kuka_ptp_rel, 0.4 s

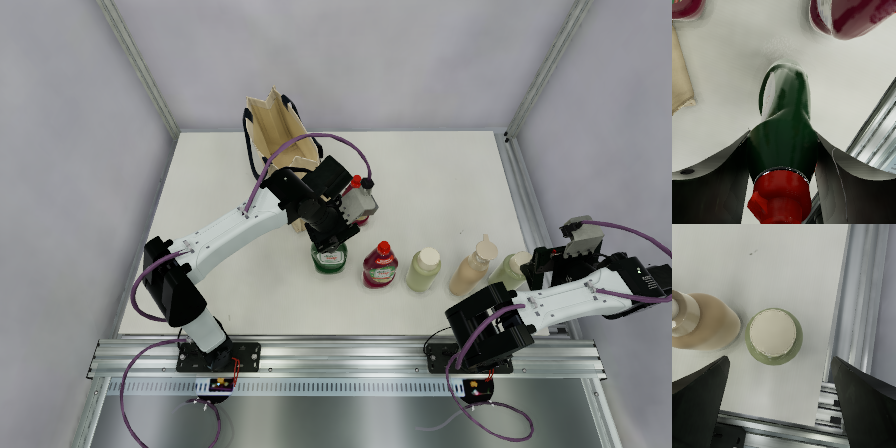R joints -75 63 60 -79 -56 -82, 161 -438 200, 82 14 -55, 18 -98 2, 85. L joints -49 94 92 -63 8 17, 228 32 185, 16 -39 -91, -92 -39 0, 48. Camera -179 4 938, 52 2 -86, 1 -100 -1

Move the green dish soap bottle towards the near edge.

R: PTP_REL {A1 0.06, A2 0.03, A3 0.02, A4 0.07, A5 0.00, A6 0.05}
R: GRIP(84.8)
L: PTP_REL {A1 0.19, A2 0.73, A3 0.45, A4 -1.59, A5 0.14, A6 0.07}
L: GRIP(5.6)
